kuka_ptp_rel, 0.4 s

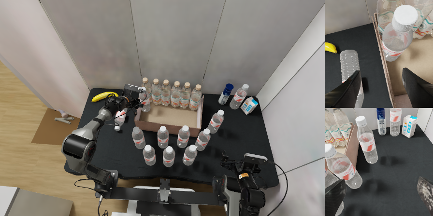R joints -9 0 -27 5 63 -1, 111 -312 236, 84 -4 -54, -10 -99 -8, 100. L joints -17 89 -62 6 30 -6, 401 207 201, 59 -12 -80, -23 -97 -2, 61. Camera -163 2 1057, 53 4 -85, 6 -100 0

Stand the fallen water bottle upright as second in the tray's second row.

L: PTP_REL {A1 6.91, A2 -8.25, A3 24.37, A4 7.37, A5 -17.43, A6 -6.10}
L: GRIP(61.7)
